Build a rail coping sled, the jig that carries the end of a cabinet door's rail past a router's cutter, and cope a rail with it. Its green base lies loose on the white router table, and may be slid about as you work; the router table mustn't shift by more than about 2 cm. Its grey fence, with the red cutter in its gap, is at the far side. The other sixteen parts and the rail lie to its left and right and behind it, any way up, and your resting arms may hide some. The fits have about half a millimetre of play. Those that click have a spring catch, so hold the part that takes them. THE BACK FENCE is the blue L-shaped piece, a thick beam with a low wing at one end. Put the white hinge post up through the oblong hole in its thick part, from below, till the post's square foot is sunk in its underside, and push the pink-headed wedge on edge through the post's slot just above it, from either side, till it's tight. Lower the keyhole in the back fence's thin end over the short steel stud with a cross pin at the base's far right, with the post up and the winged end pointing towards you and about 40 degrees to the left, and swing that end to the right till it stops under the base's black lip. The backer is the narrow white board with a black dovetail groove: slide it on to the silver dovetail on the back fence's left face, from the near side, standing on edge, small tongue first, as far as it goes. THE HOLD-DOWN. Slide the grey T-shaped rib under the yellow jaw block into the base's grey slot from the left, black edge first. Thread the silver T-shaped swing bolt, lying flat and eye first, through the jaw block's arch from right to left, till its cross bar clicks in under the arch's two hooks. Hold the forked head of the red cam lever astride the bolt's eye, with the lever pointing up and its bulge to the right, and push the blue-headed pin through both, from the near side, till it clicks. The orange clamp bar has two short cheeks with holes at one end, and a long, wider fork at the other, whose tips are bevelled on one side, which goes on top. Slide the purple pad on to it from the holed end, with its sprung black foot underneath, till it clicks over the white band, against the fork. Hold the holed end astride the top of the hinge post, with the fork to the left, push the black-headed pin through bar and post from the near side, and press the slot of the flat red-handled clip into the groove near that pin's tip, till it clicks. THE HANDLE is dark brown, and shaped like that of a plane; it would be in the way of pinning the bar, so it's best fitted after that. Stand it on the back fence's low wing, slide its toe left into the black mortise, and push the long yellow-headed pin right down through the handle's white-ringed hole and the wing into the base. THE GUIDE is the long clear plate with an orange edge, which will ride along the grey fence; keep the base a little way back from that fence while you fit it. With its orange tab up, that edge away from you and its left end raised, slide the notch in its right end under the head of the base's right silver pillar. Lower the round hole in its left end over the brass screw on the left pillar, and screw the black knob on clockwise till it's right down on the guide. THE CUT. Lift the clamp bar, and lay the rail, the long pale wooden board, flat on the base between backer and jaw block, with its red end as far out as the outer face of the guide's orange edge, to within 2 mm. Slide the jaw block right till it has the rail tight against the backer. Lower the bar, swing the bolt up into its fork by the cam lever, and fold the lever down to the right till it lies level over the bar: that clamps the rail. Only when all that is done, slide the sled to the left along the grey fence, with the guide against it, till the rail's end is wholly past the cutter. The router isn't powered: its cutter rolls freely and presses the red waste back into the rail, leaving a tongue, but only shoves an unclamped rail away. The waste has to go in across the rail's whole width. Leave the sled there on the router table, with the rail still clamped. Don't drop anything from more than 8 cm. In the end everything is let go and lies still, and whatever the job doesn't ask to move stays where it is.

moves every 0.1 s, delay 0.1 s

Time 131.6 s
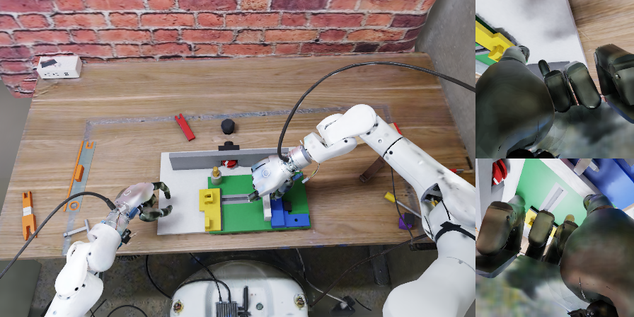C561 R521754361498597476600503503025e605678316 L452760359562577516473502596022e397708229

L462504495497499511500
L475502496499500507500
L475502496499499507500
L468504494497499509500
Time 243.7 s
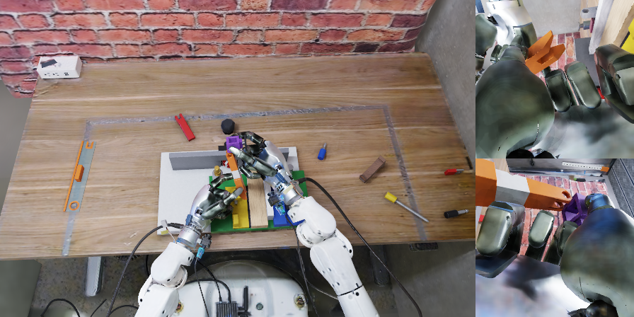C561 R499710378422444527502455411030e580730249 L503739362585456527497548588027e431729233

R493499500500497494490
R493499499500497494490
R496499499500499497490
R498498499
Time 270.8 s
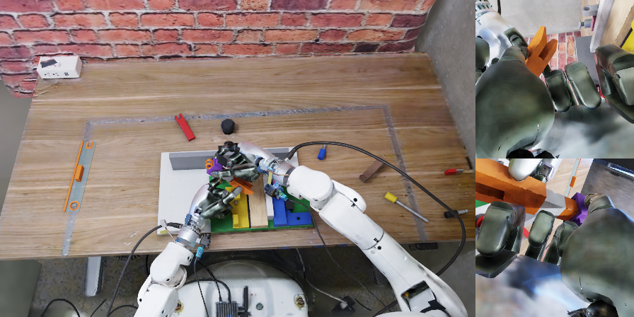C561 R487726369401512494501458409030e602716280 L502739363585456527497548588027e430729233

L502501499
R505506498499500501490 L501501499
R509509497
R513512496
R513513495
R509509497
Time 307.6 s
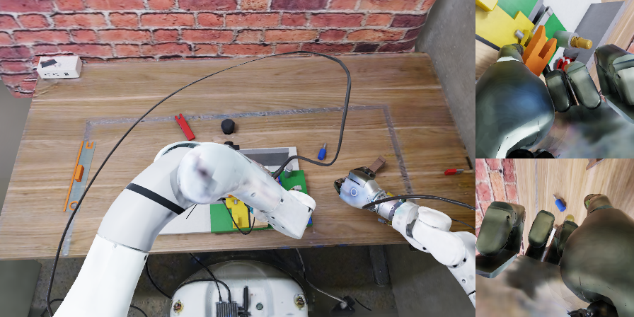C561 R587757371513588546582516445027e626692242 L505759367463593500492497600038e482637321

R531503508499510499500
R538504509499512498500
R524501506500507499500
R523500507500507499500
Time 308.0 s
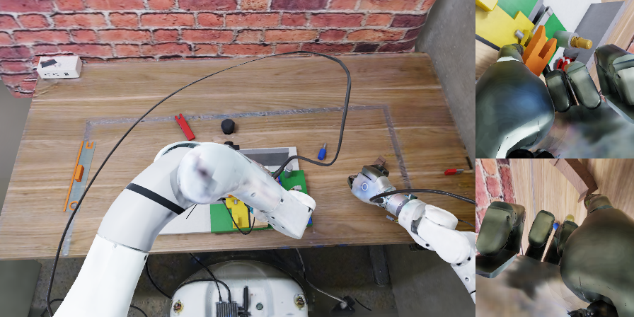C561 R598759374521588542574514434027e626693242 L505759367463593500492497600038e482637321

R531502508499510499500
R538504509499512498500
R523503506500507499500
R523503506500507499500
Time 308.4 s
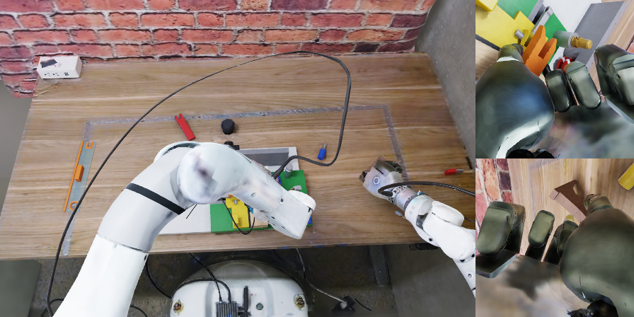C561 R609760377528588538566511425027e625694243 L505759367463593500492497600038e482637321

R530504507499510499500
R537504508499513498500
R523502506499508499500
R522503506499507500500e502499508
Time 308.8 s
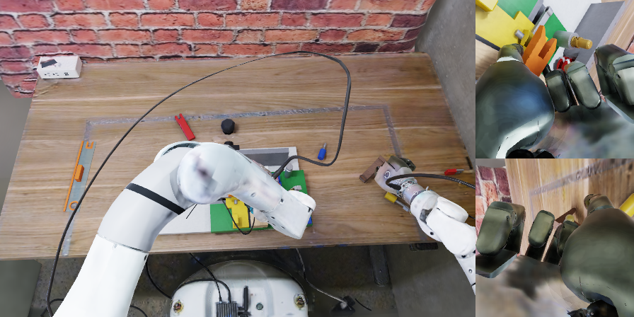C561 R620762379534588532555509417027e625696246 L505759367463593500492497600038e482637321

R530504507499509499500
R538504508499512497500
R523502506499507499500
R522502507500507499500
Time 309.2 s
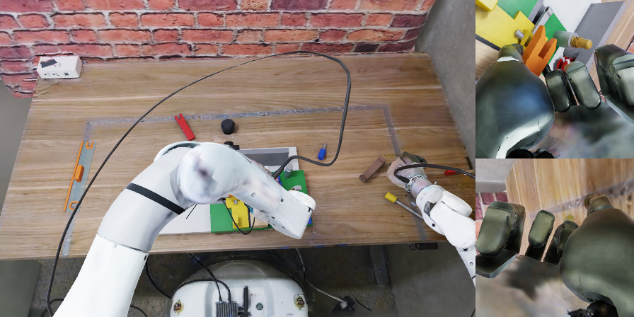C561 R631764382540588526545506411027e625696249 L505759367463593500492497600038e482637321

R530504507499510498500
R537505508499512498500
R522502507500507500500
R523503506499507500500
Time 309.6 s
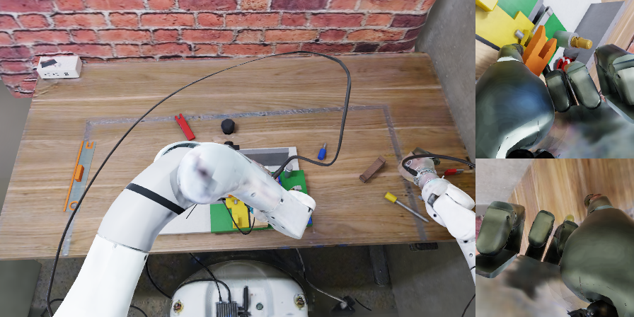C561 R642765385544588520533504406027e624698254 L505759367463593500492497600038e482637321

R530504507499510499500
R534504508499511498500
R522503506499507499500
R518502505500506499500
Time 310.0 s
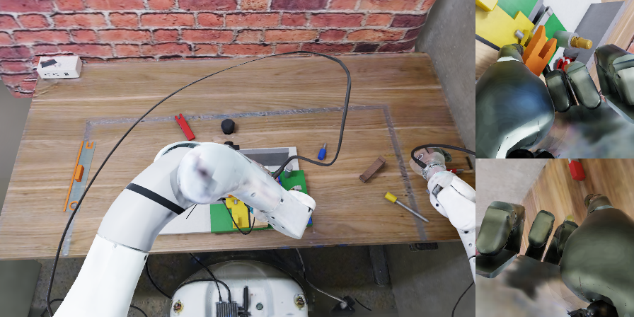C561 R652767387547587513522502402027e623699260 L505759367463593500492497600038e482637321

R519502505500506499500
R518503504499506499500e500498512
R515501504499505499500
R512501503500504499500
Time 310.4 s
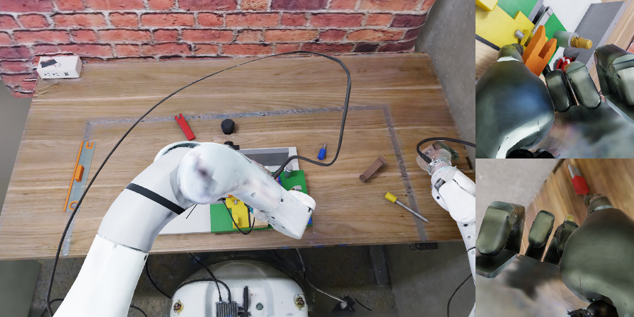C561 R659768389549587508514501401027e622700264 L505759367463593500492497600038e482637321

R510500502500503500500
R509501502500503500500
R509501502
R508501502500503500500
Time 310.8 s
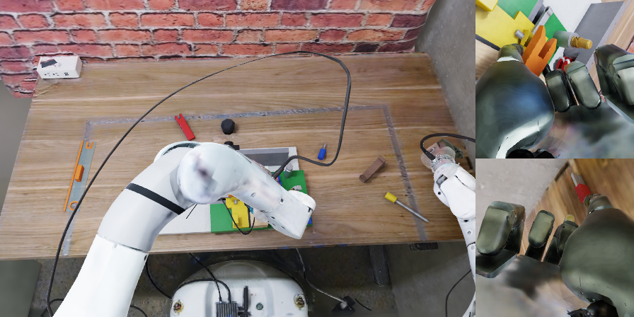C561 R663769390550586506510500401027e621700267 L505759367463593500492497600038e482637321

R508501502
R505500502
R503500501
hold
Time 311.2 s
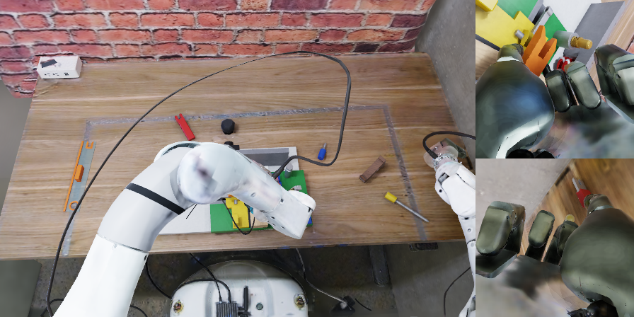C561 R665769390550586504508500400027e621700269 L505759367463593500492497600038e482637321

hold
R502502501
R503504501
R504506500
R505506500500501500500
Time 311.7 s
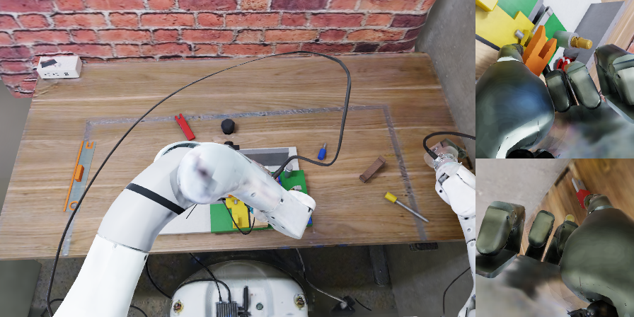C561 R666770390550586504508500400027e621700269 L505759367463593500492497600038e482637321

R505506501
R504506501
R504506501
R504507501
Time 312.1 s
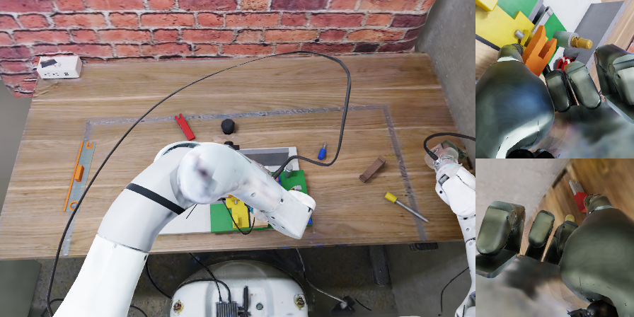C561 R667773391550586504507500400027e620701270 L505759367463593500492497600038e482637321

R504507501
R503504500
R503504500
R504504501
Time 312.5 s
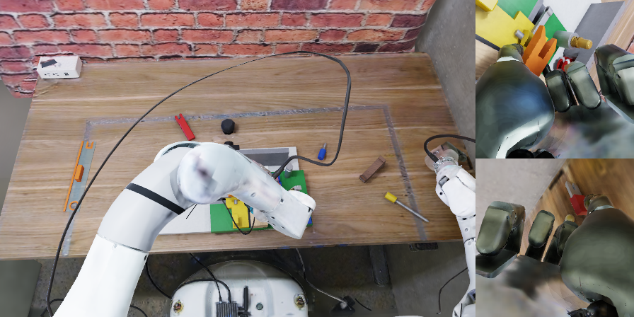C561 R668775391550586504507500400027e620701271 L505759367463593500492497600038e482637321

R504506501
R505506501500501500500
R503504501
R503504501
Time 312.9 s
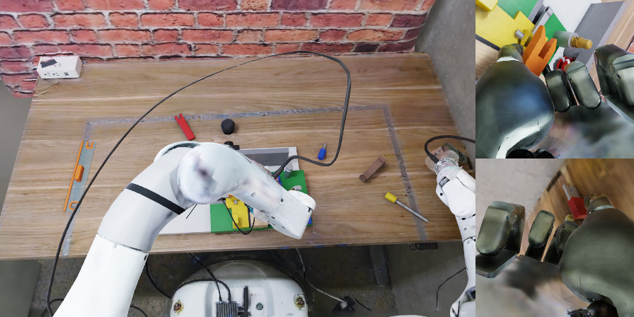C561 R670777391550586503507500400027e619702273 L505759367463593500492497600038e482637321

R503505501
R503505500
R502504500
R502502500
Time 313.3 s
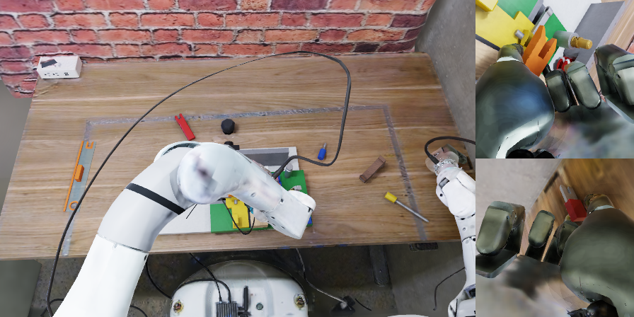C561 R671779391550586503507500400027e618702274 L505759367463593500492497600038e482637321

R502502500
R502503500
R500500500
R500500500
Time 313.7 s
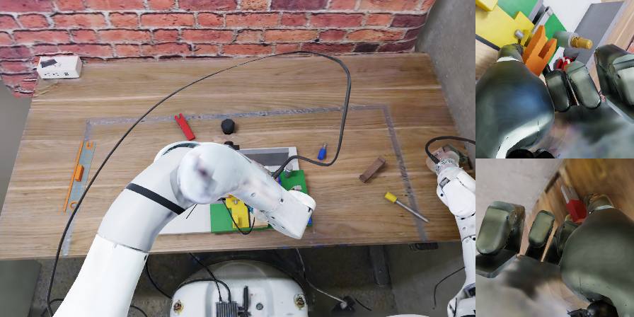C561 R671779391550586504507500400027e618702274 L505759367463593500492497600038e482637321

hold
hold
R500500500500500500472
R500500500500500500472
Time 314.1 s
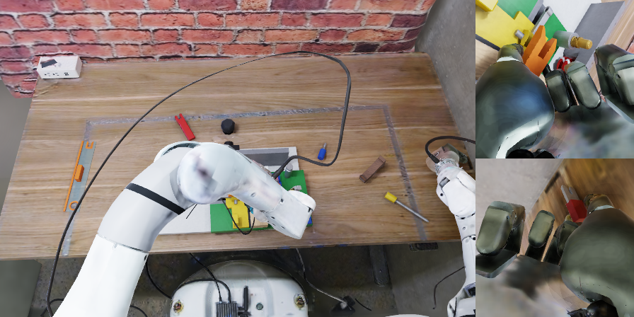C561 R671779391550586503507500400018e618702274 L505759367463593500492497600038e482637321

hold
hold
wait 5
L500478500
L500455500
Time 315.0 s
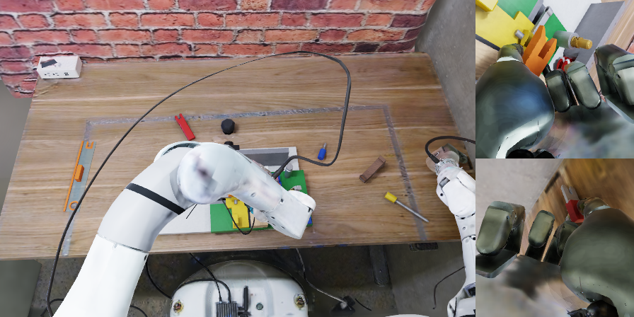C561 R671779391550586503507500400008e618702274 L505758367463593499492497600038e482636320

L501463503
L502484504
hold
hold
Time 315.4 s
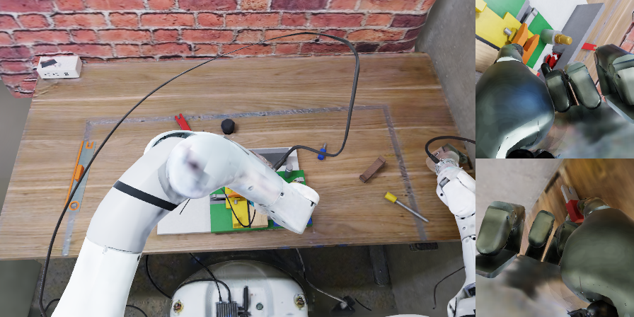C561 R671779391550586503507500400008e618702274 L505747367463593500492497600038e481627319

L506488500e501491497
L514466500e504475488
L518458501e505470485
L512473502e503482490
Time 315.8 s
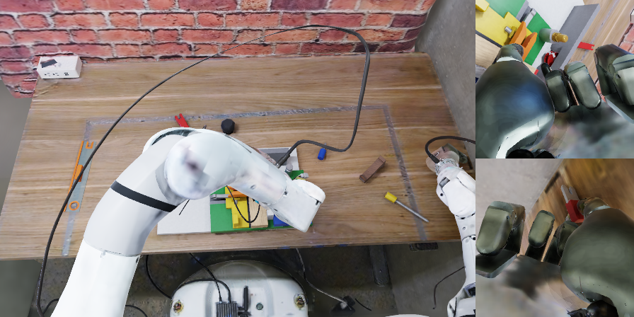C561 R671779391550586503507500400008e618702274 L508740367463593499491498600038e481623317

L504492501
hold
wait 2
L503502497499501500500e500501500
L512508489496502497500e498504503
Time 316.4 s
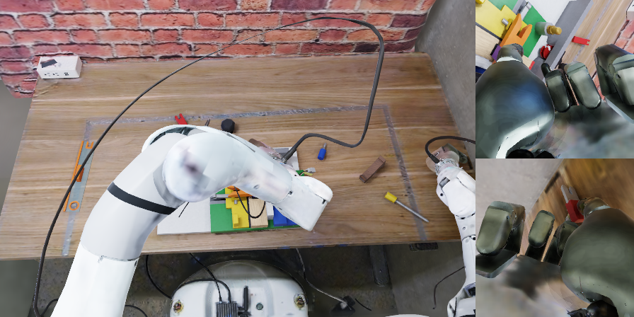C561 R671779391550586503507500400008e618702274 L510736367463593500492497600038e482619315

L525516477492503494500e495508507
L538522464488505490500e491513512
L550523453484506486500e487518515
L560520442481507483500e483522518
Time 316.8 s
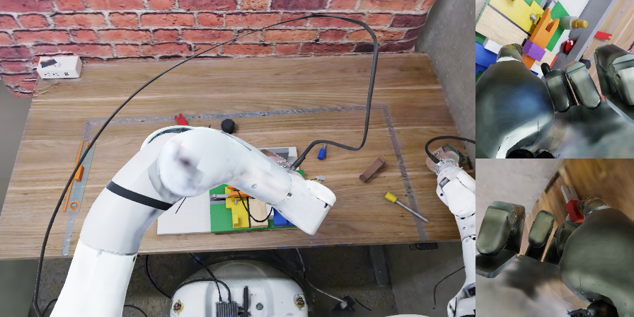C561 R671779391550586503507500400008e618702274 L521742358472596491498508600038e479623318

L570513435479508480500e481528520
L577501430477509477500e477534520
L579485431476508474500e473539520
L578467438476507471500e469544519
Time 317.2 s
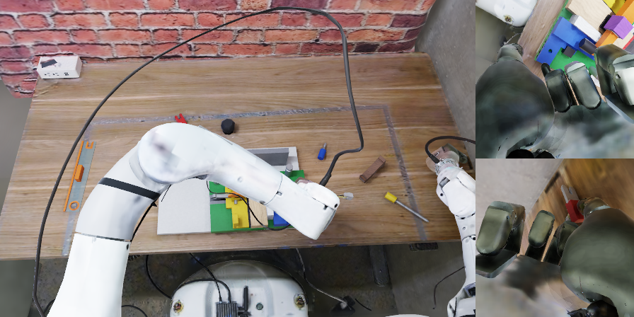C561 R671779391550586503507500400008e618702274 L550744335498594467516533593038e471634325

L573450450478506469500e465550516
L563435468480504467500e462555512
L549425489483502467500e459559507
L531422513487499467500e456563500
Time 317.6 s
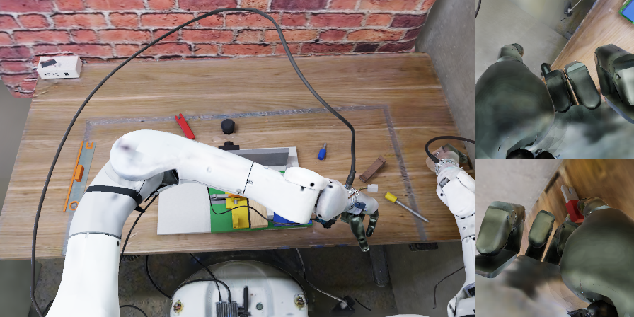C561 R671779391550586503507500400008e618702274 L578723320532576444542542581038e457653330

L510425535490496469500e453565492
L487436554494492472500e450565484
L465452569499489476500e448563475
L444471575503486481500e447560466
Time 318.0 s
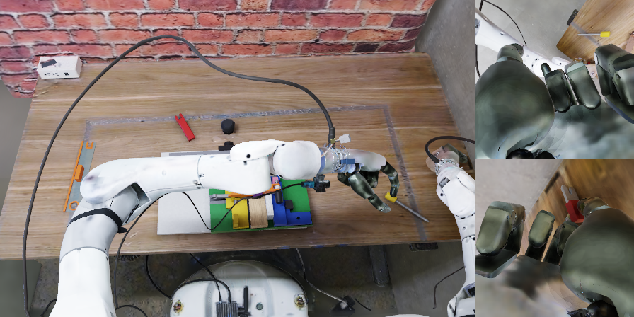C561 R671779391550586503507500400008e618702274 L580695336562553442552527581038e439677326

L426492576505484488500e446555458
L411512572508483495500e447548451
L400528563510483501500e447540445
L392542550510484508500e449530441
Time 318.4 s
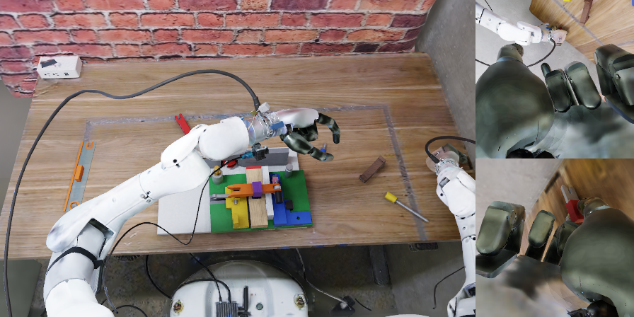C561 R671779391550586503507500400008e618702274 L549693365579550464537510592038e419697309

L387551536510484515500e452520440
L386554523510486521500e455510440
L389553510509489525500e458501442
L393549500508491528500e462493446
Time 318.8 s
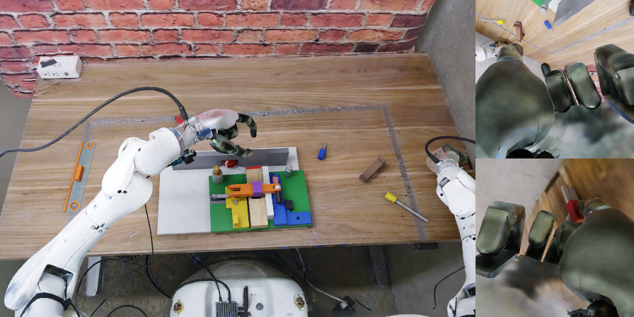C561 R671779391550586503507500400008e618702274 L504712377568572488517501599038e401704286

L398543492507493530500e466487450
L405535486505495530500e470482456
L414527483504496530500e475479462
L423519482503498529500e479477468
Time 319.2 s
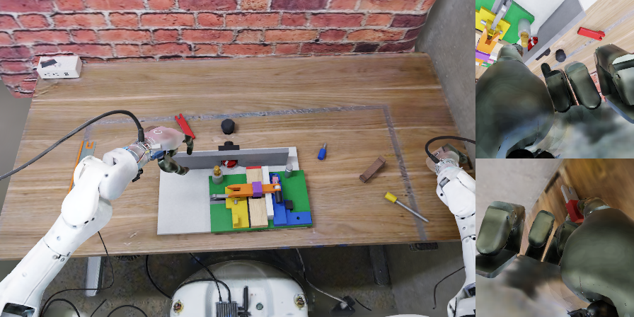C561 R671779391550586503507500400008e618702274 L464728374532595500508497600038e389698268

L435512482502500526500e482477474
L444506485502500523500e486478480
L455501487502500520500e489480485
L466499489501501516500e492484490
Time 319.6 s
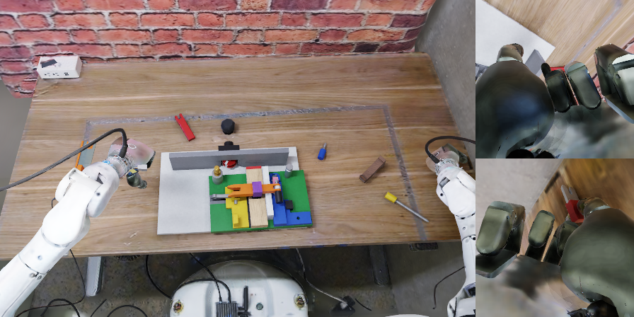C561 R671779391550586503507500400008e618702274 L438731367496600503508497600038e383690258

L477499492500501512500e495488494
L487499496500500507500e497492497
L496500498e499496499
hold
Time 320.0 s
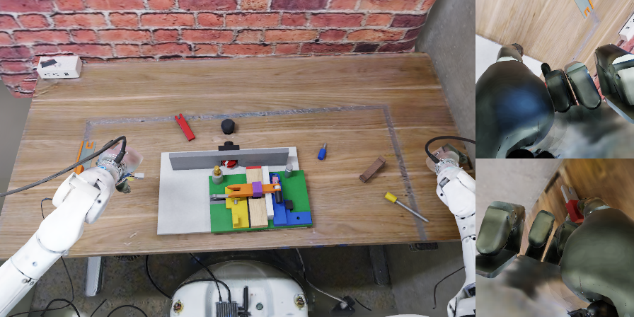C561 R671779391550586503507500400008e618702274 L430731364482598504509498600038e381686256

hold
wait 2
R500493500
R500485500
R501480500
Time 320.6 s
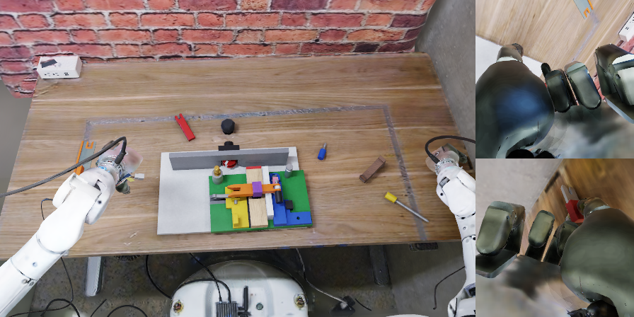C561 R671778391550587503507500400008e619702274 L430731364482598504509498600038e381686256

R502479500
R501480500
R501480500
R488477498500500508496
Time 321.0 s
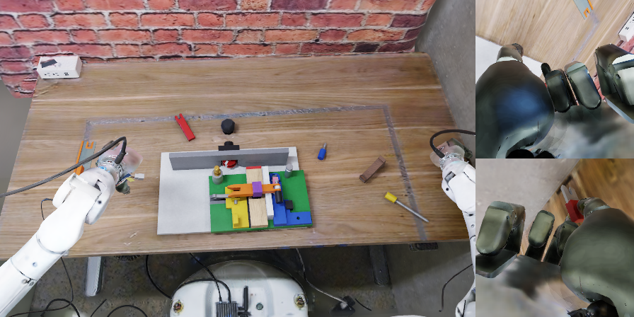C561 R671770391550587503506500400008e621699272 L430731364482598504509498600038e381686256

R474475496500500516496
R470474497501500516496
R471478497501500514496
R475485497501500511496
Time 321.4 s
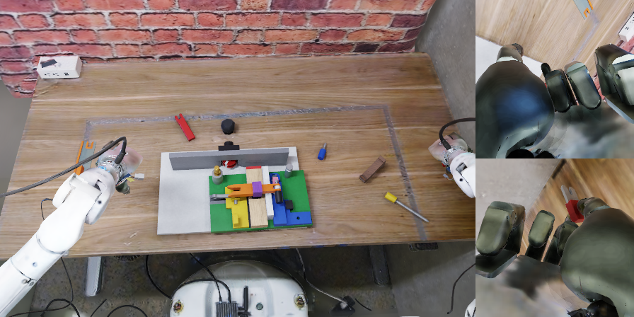C561 R660762390531595502506500400008e623697270 L430731364482598504509498600038e381686256

R474488497501500511496
R469490496500500512496e502498494
R467489497500500512496e502499494
R468489496500500511496
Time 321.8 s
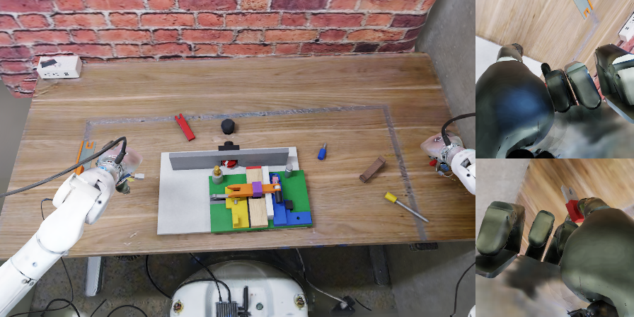C561 R648758388514599502506501400008e623697268 L430731364482598504509498600039e381686256

R467490497500500512496
R465491497500500512496
R479494498501500507496
R478495498501500507496
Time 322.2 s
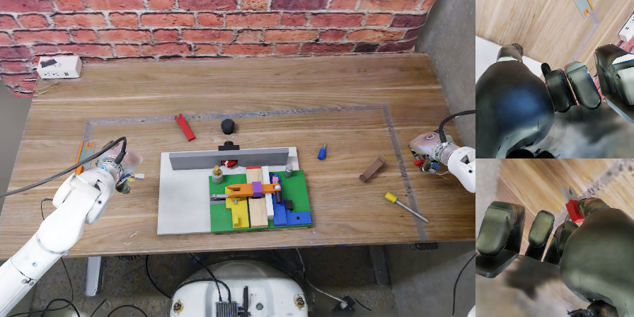C561 R634754386498600502506502400008e622699266 L430731364482598504509498600039e381686256

R471494497500501510496
R464493497500500511496
R478495498500500507496
R478496498500500507496
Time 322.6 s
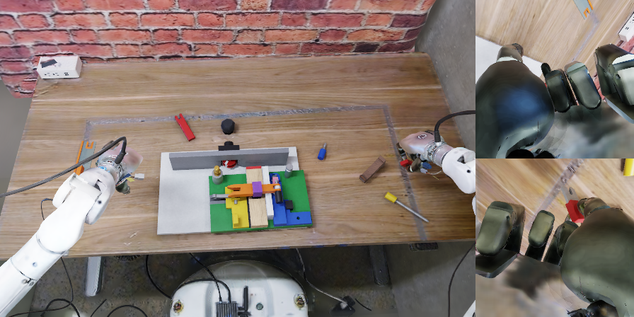C561 R623752385485599501505502400008e621702265 L430731364482598504509498600039e381686256

R471495497500501509496
R464494497500500511496
R477497498500500507496
R478497498501500506496e498503495
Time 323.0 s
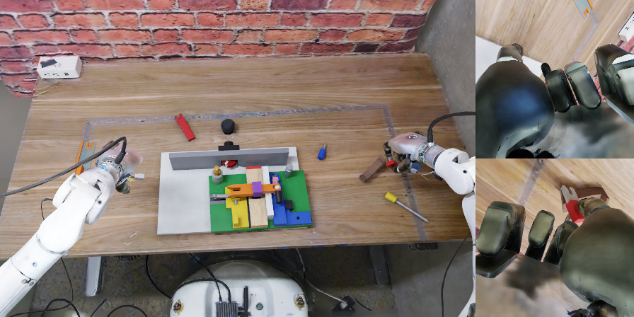C561 R612750384473596501505502400008e619705263 L430731364482598504509498600039e381686256

R470496497500500509496e497505493
R463496496500500510496
R476499497500500506496
R475500497500500507496
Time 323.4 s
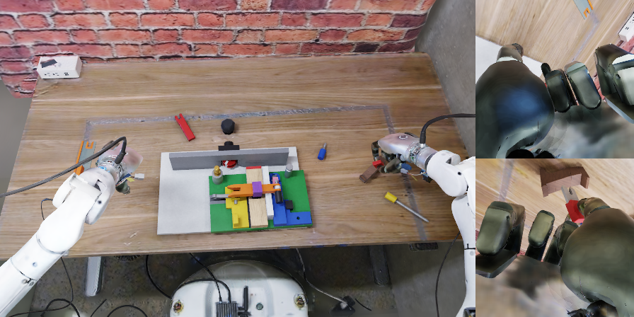C561 R601748382462592501504503400008e617707262 L430731364482598504509498600039e381686256

R469498497499500509496
R463498496500500510496
R476499497500500506496
R475500497500500506496
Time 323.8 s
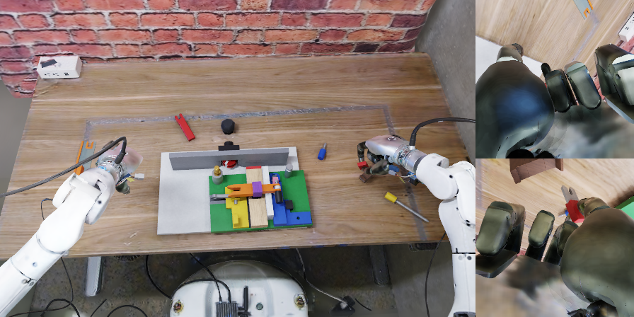C561 R589748381452587501503503400008e613711260 L430731364482598504509498600039e381686256

R469498497500500508496
R461499496500499510496
R475499497500499506496
R475500497500500506496e496504496
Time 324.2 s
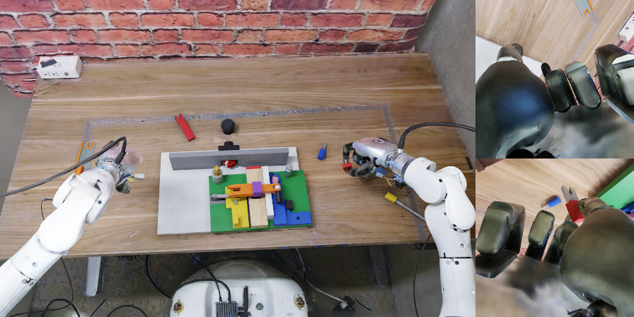C561 R578747380442582501503503400008e610715259 L430731364482598504509498600039e381686256

R468499497500500508496
R461501495499499510496
R474500497499500506496
R475500498500500506496
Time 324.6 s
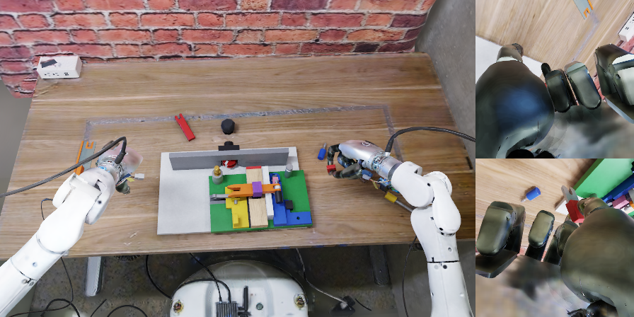C561 R566747378434575500502503400008e606717257 L430731364482598504509498600039e381686256

R468500498500500507496
R461502496500500509496
R474501497500499506496
R475502496500499505496
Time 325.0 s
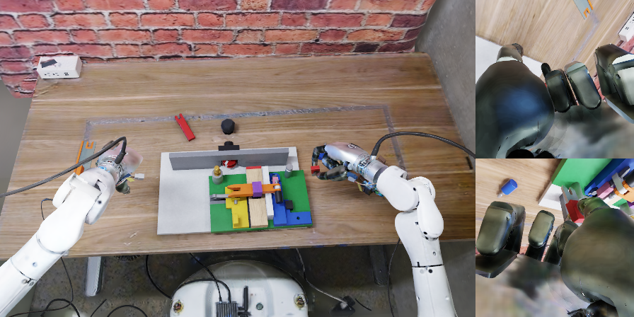C561 R555746377427568501502503400008e602721256 L430731364482598504509498600039e381686256

R469502498500500506496
R463503496500500508496
R474502496500500505496
R479502497499500504496e496502498
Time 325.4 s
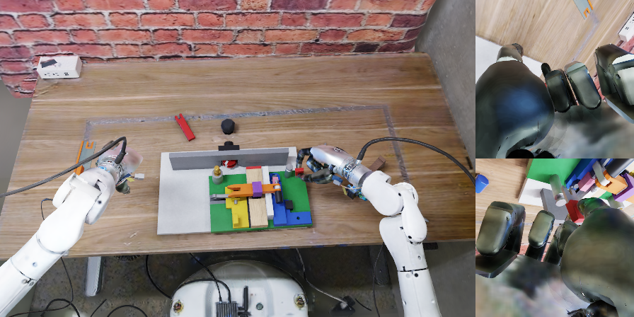C561 R543747376422562501501503400008e597723255 L430731364482598504509498600039e381686256

R480501499500500504496e497502499
R481502497500499504496
R484502497500499503496
R487502498500500502496
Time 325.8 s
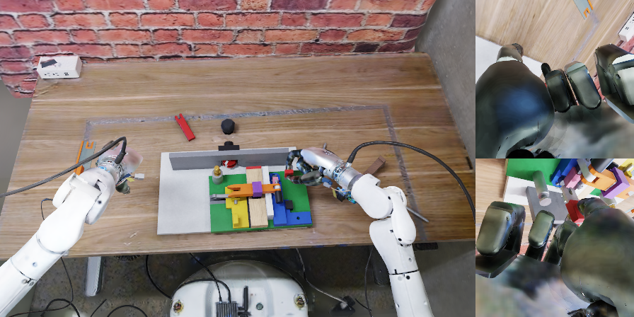C561 R536747376418558501501503400008e595725254 L430731364482598504509498600039e381686256

R490502499499500502496
R491501499
R492500499500500502496
R491500499
